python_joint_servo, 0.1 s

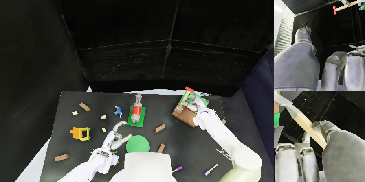R joints 94 -56 -32 73 -22 -16 -1, 608 -292 156, 42 76 -50, -72 61 32, 14, tips -37 -92 191, -35 -110 190, -18 -81 94, 4 -77 91, 19 -89 78. L joints 13 -60 43 128 -46 -33 0, 381 72 245, 31 -95 3, 86 27 -43, 83, tips -57 56 197, -56 154 196, -19 77 97, 5 76 97, 19 85 80. Camera 75 38 1285, 47 -2 -88, -2 -100 1
right.servo_j([1.635, -0.971, -0.553, 1.279, -0.383, -0.281, -0.023])
right.gripper.move(0.014)
right.move_thumb(-0.037, -0.092, 0.191)
right.move_index(-0.035, -0.110, 0.190)
right.move_middle(-0.018, -0.081, 0.094)
right.move_ring(0.004, -0.077, 0.091)
right.move_little(0.019, -0.089, 0.078)
left.servo_j([0.229, -1.046, 0.755, 2.226, -0.810, -0.569, -0.008])
left.gripper.move(0.083)
left.move_thumb(-0.057, 0.056, 0.197)
left.move_index(-0.056, 0.154, 0.196)
left.move_middle(-0.019, 0.077, 0.097)
left.move_ring(0.005, 0.076, 0.097)
left.move_little(0.019, 0.085, 0.080)

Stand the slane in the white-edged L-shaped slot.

right.servo_j([1.630, -0.967, -0.552, 1.274, -0.381, -0.282, -0.019])
right.gripper.move(0.000)
left.gripper.move(0.086)
left.move_thumb(-0.056, 0.056, 0.197)
left.move_index(-0.055, 0.153, 0.196)
